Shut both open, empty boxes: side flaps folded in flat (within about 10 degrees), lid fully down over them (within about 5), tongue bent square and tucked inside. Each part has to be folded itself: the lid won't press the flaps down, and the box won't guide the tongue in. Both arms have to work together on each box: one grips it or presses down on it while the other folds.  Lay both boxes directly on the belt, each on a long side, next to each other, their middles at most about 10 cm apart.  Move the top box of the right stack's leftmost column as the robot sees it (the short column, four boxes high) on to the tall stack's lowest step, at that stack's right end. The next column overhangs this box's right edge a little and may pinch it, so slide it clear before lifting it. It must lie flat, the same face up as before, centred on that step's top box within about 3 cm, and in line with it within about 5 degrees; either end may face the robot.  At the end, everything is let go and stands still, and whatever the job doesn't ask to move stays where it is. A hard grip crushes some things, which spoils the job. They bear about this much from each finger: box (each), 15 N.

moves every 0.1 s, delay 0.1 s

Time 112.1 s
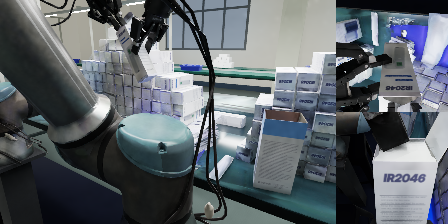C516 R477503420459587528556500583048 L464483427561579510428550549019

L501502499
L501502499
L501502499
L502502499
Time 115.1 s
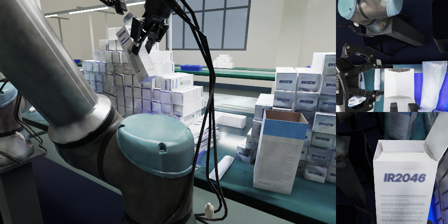C516 R477503420458587528556500583048 L463471438535586463428550549017

L505499507492506505486
L504499505493505504486
L503500503495503503500
L502501501497502502500
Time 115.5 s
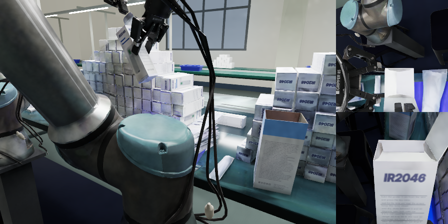C516 R477503420458587528556500583048 L464471440529585456428550549005

L502502500
L502503499
L502503499
L501503498
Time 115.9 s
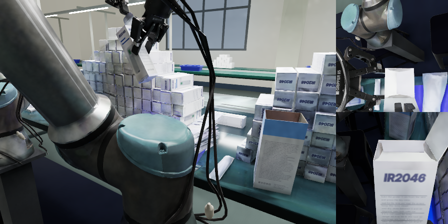C516 R477503420459587528556500583048 L465471440527584454428550549005

L501504498
L501503498
L501503498
L501503498
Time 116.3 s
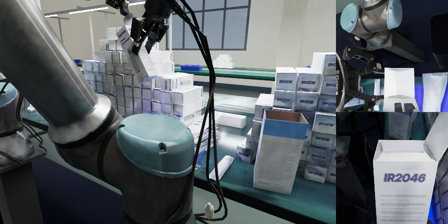C516 R477503420459587528556500583048 L465472440527584454428550549005

L501503497
L501503497
L501503497
L501502498
